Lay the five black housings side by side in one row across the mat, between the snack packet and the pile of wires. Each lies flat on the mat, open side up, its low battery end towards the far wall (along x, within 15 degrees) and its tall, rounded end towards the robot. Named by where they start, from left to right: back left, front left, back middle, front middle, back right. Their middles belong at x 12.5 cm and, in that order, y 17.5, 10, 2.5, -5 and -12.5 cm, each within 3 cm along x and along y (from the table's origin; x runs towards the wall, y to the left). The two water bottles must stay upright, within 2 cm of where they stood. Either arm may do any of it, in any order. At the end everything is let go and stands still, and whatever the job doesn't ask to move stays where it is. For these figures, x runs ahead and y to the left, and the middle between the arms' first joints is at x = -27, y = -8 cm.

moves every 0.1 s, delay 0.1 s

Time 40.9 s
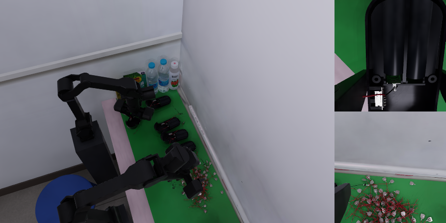C556 R529721336570564533542500409086 L462777422500600502595501467056

L508490491
L507491491500501500500
L508492492
L510492493500502500500
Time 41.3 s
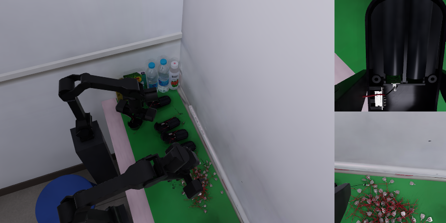C556 R529721336570564533542500409086 L466772418500600502594501467056

L512493495500504500500
L513493496500505500500
L514495499500507500500
L515496501500508500500
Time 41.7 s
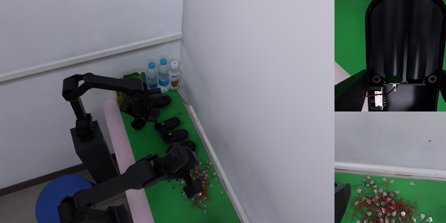C556 R529721336570564533542500409086 L471770416500600502592501462056

L514498501500508500500
L514498502500508500500
L514499504500508500500
L514499504500509500500
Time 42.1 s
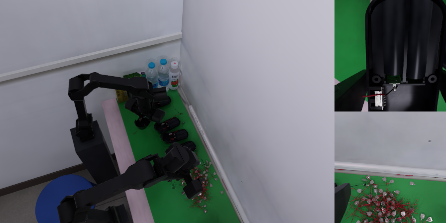C556 R529721336570564533542500409086 L476769417500600502587501451056

L514499505500509499500
L514500506500509499500
L513501506500509500500
L514501506500509500500
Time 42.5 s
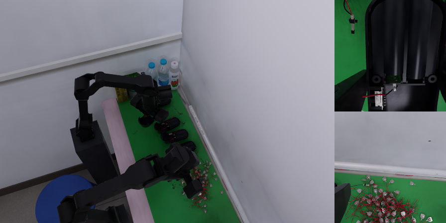C556 R529721336570564533542500409086 L481769419501600502582500442056

L513501506500509500500
L512502507500509500500
L512502508500509500500
L512503508500510500500
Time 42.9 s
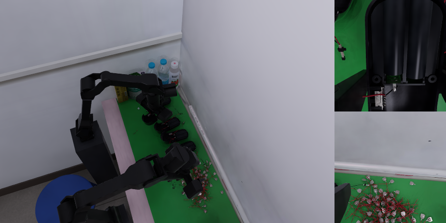C556 R529721336570564533542500409086 L486770422501600502573500431056

L512503508500509500500
L511504508500509500500
L511505509500509500500
L510506509500509500500
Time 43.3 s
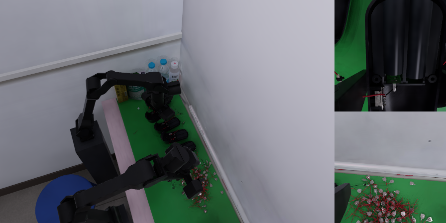C556 R529721336570564533542500409086 L490771425501600501565500424056

L509506510500508500500
L508508510500508500500
L507509511500508500500
L507508510500507500500
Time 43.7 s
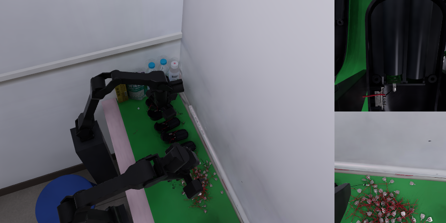C556 R529721336570564533542500409086 L494774430501600501554500416056

L506508509500506499500
L506510508500506499500
L506511508500506500500
L505513506500505500500
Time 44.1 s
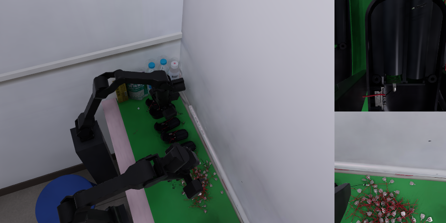C556 R529721336570564533542500409086 L496778434502600501546500411056

L504513505500504500500
L502514502
L501515500
L501515500
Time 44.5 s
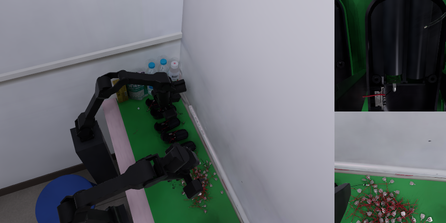C556 R529721336570564533542500409086 L497784435501600500542500409056

L500510500
L500506500
L500504500
L500503500500500499514
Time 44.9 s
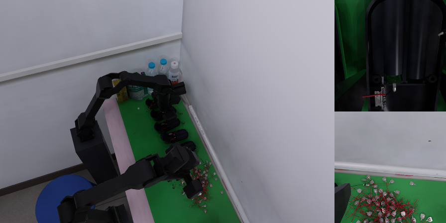C556 R529721336570564533542500409086 L497787435501600500542500409056

L500502500500500499509
hold
L500500500
L500494500
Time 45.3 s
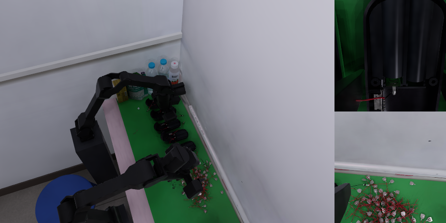C556 R529721336570564533542500409086 L497788435502600501542500409063

L500488500
L499485500
L499484500
L500488500
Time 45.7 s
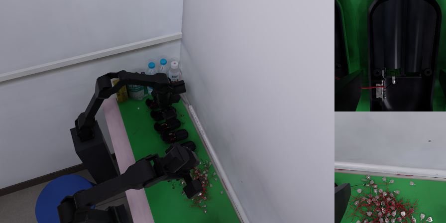C556 R529721336570564533542500409086 L497784435502600500542500409064

L500489500
L500487500
L500484500
L500484500
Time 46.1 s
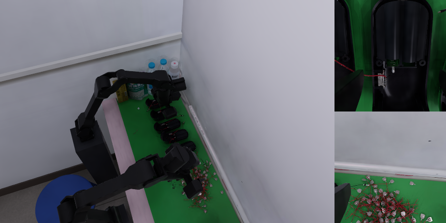C556 R529721336570564533542500409086 L497779435502600500542500409064

L499489499
L500495500
hold
hold
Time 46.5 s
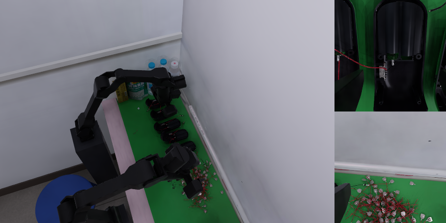C556 R529721336570564533542500409086 L497775435502600501542500409064

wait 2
L499497499
L498490494502501498500
L497481488504502494500
L495472482506503491500
L492466479507503489500
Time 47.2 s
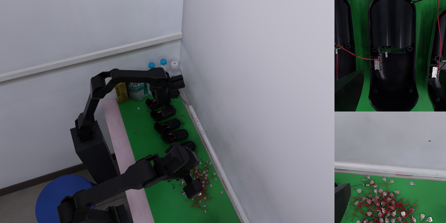C556 R529721336570564533542500409086 L496770432507600504540501408064

L488462476508504487500
L485462475508504485500
L481462476507504484500
L479464476506504483500
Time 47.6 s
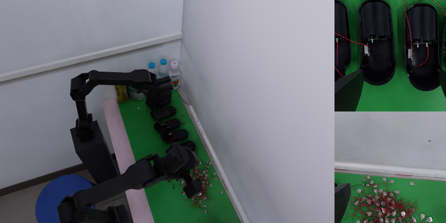C556 R529721336570564533542500409086 L491755422526596513535504406064

L477469478505503483500
L477474481504502484500
L478479484503502486500
L481483488502502488500
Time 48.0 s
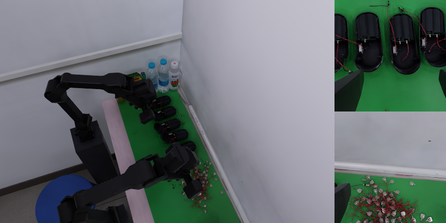C556 R529721336570564533542500409086 L484744414545587518531503405064

L486489492501502491500
L491494496501501495500
L497498498
L499499500
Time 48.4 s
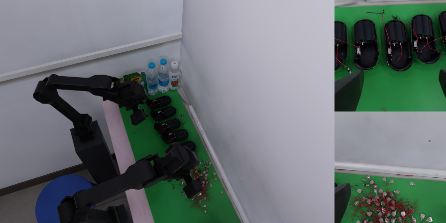C556 R529721336570564533542500409086 L478738410557580519529502404064

hold
hold
hold
hold
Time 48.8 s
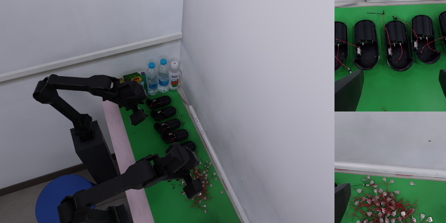C556 R529721336570564533542500409086 L478738410557580519529502404064

hold
hold
hold
hold
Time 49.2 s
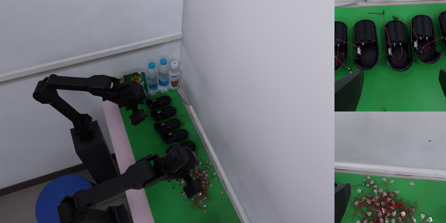C556 R529721336570564533542500409086 L478738410557580519529502404064

hold
hold
hold
hold
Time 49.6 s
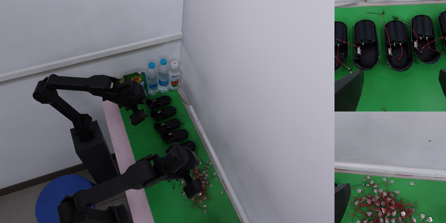C556 R529721336570564533542500409086 L478738410557580519529502404064

done
